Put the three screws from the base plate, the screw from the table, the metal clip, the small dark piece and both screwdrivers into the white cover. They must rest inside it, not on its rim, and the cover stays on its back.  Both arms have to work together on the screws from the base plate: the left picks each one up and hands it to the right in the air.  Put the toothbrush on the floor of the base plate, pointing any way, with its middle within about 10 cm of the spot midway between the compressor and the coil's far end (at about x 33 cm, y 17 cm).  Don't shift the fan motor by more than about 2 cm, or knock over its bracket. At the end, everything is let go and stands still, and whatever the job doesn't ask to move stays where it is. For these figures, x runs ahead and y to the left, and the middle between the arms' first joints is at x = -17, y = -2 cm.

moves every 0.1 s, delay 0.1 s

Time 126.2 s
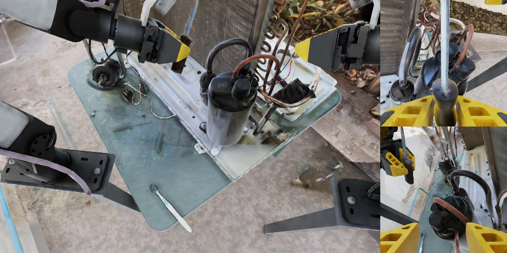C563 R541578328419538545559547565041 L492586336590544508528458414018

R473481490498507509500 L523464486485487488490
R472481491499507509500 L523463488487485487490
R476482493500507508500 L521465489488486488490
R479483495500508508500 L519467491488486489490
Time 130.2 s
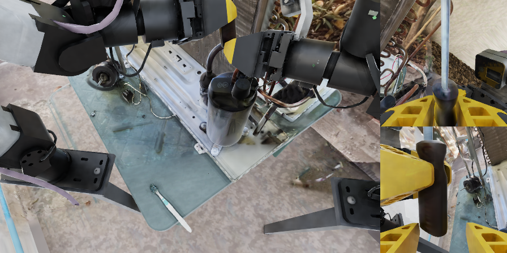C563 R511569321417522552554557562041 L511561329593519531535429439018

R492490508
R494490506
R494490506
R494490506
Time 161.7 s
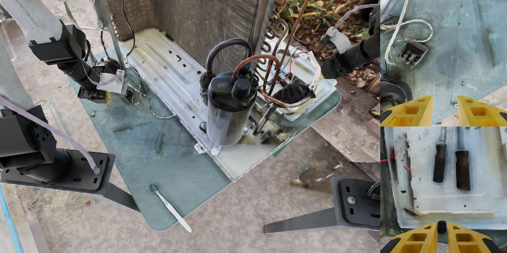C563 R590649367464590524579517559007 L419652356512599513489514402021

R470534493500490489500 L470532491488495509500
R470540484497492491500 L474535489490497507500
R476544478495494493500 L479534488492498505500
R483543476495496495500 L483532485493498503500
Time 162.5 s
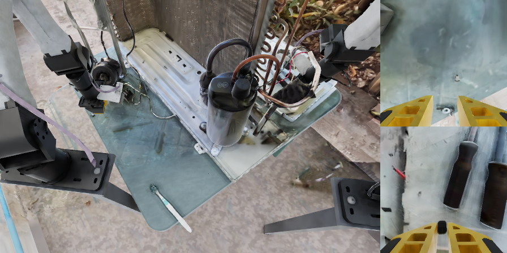C563 R577669367477594524570499571007 L408671356501600501495501400021

R498518492 L495514488
R498515492 L495512488
R497513492497501502500 L495510488
R497510492497501502500 L496508488
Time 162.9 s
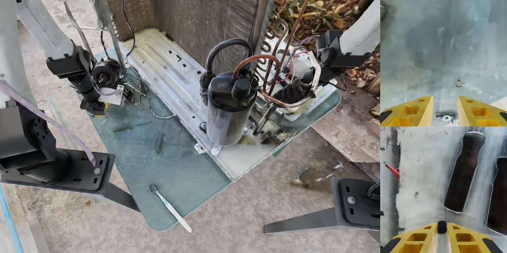C563 R578673367477594524571499571007 L408674356501600501494501400021

R497508492497500502500 L496506488
R497506491 L496505487
R497506490497500502500 L496505487
R497507489497500502500 L496505488
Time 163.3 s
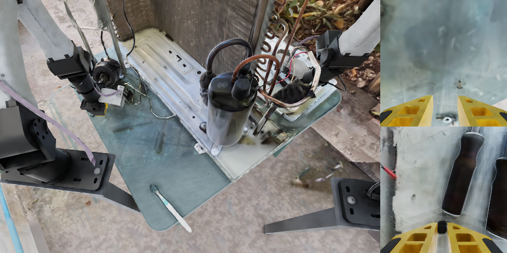C563 R578673368477594524571499571007 L407674357501600501494501400021

R497507489497500502500 L497505487
R497506490497500502516 L498504489
R497504491498500501516 L499502491
R497502494498500501509 L500501493
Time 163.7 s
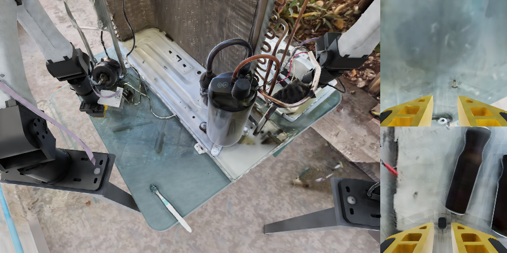C563 R577674367477595523571500571018 L407675355501600500494500400021

R498501494 L501501494
R498501495 L501501495
R498501495 L501500497
R499501496 L501503498
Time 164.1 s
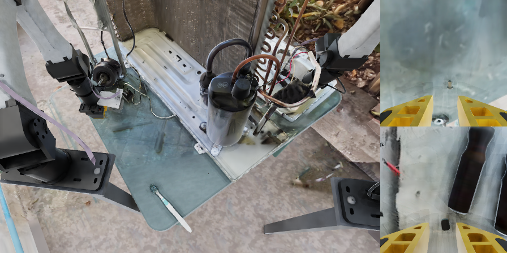C563 R577674366477595522571501571023 L407675354501600499494499400021

R499501498 L500506499
L500507500
L500505502
L499501507
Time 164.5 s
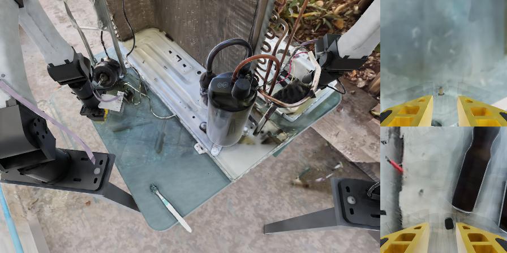C563 R577674365476595522571502571023 L407677351502600497494497400021

L498499509
L498499509
L498499509
L498499509
L498499508
L499499505
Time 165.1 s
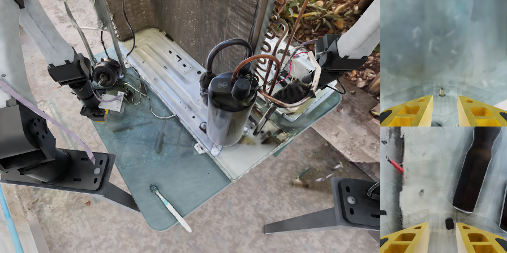C563 R577674365476595521571502571023 L407677352502600498494498400021

L500499503
hold
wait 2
L497502501
L495504500500499500500
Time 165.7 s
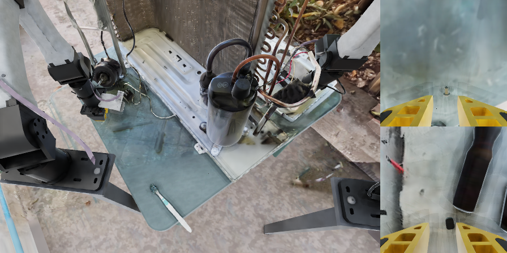C563 R577675365476595521571502571023 L407677353502600498494498400021

L495504499
L497507496
L499508496
L500509496
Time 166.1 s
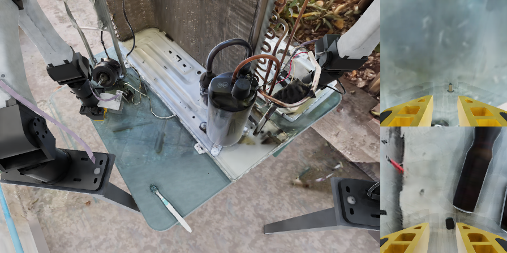C563 R577675365476595521571502571023 L405678354501600499495499400021

L500508496
L500506496
L500504496
L500502497
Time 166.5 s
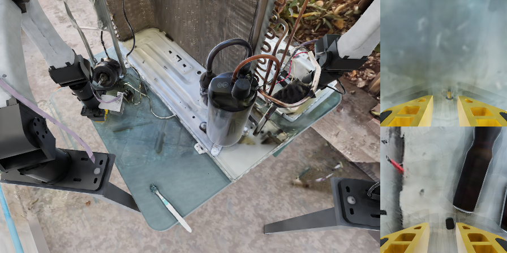C563 R577675365476595521571502571023 L405680354501600499495499400021

L500502497
L500502497
L500501498
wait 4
L500501498500499500495
L500501498500499500495
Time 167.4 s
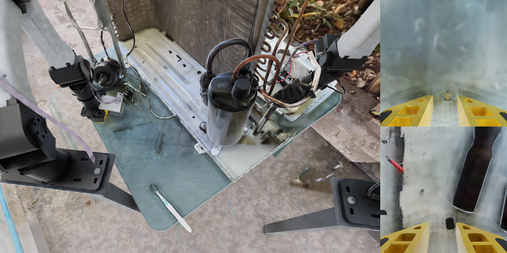C563 R577675365476595521571502571023 L405680353502600499495499400020

L500501498500499500495
L500501497499499500495
L500501496499499500495
L500501496499499500495
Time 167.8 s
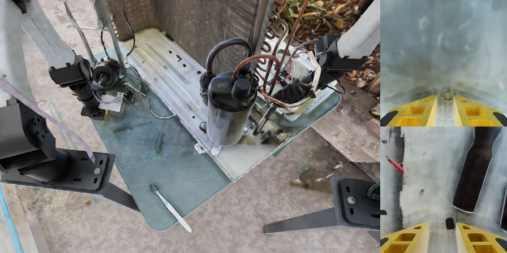C563 R577675365476595521571502571023 L405680354501600500495500400012

L500501496499499500495
L501501495499499500495
L501501495499500500495
L501501495
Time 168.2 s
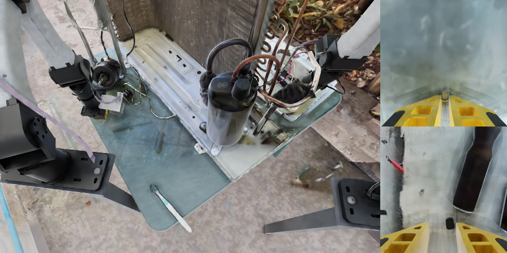C563 R577675365476595521571502571023 L405680354501600500495500400005

L501501495
L501501495498500500508
L501501495
L501501496
L501501496
L501501497
L501501496
L501501497
L501501497
R501489501 L500498499500500500500
R501478502 L500496502
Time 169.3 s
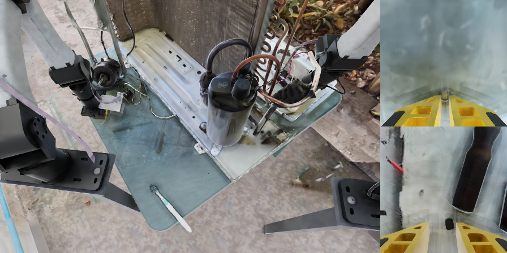C563 R577675365476595521571502571023 L405680354501600500495500400005

R507464504501502502500 L499494503501500500500
R512450510502503503500 L499492506
R515444517504503504500 L498491507502500500500
R525446516504506507507 L494484505
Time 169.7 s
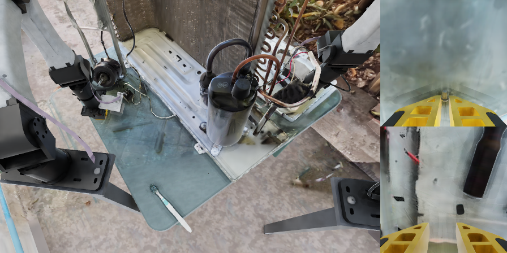C563 R577667364475595516571507570023 L405680354501600500495500400005

R532453509502508510507 L490477502
R533460504501508511500 L488473503
R532454503502509514500 L486454507505502501500
R530444507503510516500 L486438506506503501500
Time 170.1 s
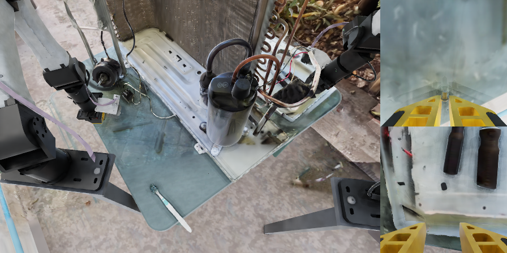C563 R586659361468594513577518561029 L403677349502600497497497400005

R525438512506510515500 L503442511510505498500
R520439516508509513500 L520456519514507495500
R513444513507508512500 L534469518513508492500
R507450508505508512500 L545474518512509490500
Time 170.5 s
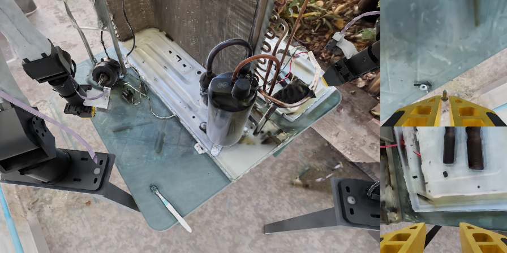C563 R593646359456589514580532550029 L403664347503600503496503400005

R505453506504509512500 L549474523514509489500
R504453505504510512500 L550473526515507489500
R503461506504508509500 L538477522511504491500
R500462503503509509500 L539476519511504490500
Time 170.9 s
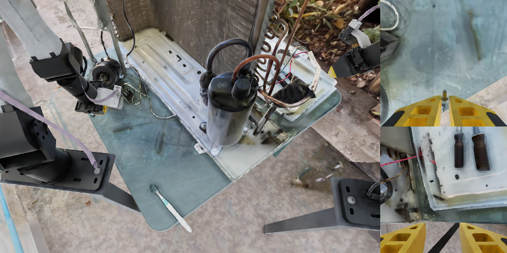C563 R593637359448584516580541543029 L416660349510599511487512402005

R496461497502509510500 L541474520512504490500
R495457493500510512500 L549471519513506489500
R498463496502509509500 L539475518511504490500
R495463497502509509500 L539473515510504489500
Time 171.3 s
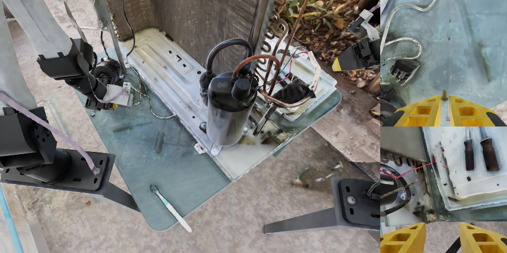C563 R592629357442579518579550536029 L426656351517597518483521404005

R490462492500509511500 L542470514511504489500
R488457490500510512500 L550466514513506488500
R492464494502509510500 L540471513510505489500
R486457491501511512500 L545467509510505488500
